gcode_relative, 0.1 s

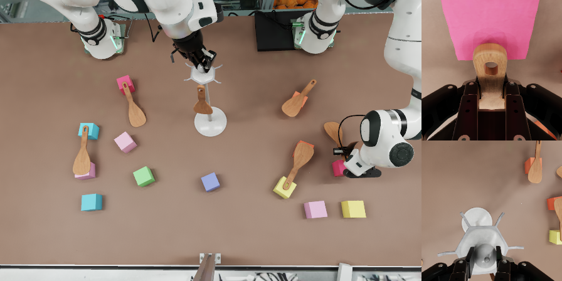R 398 1 425, 0 22 -98, 56 81 18, 32. L 559 562 38, -31 -1 -95, 2 -100 0, 26. Camera 849 48 1079, -31 -3 -95, 0 100 -3

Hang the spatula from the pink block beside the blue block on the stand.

T1 G91 G1 X0.0 Y0.0 Z0.0 A0.0 B0.0 C0.0 S0.0
T2 G91 G1 X0.0 Y0.0 Z0.0 A0.0 B0.0 C0.0 S0.0
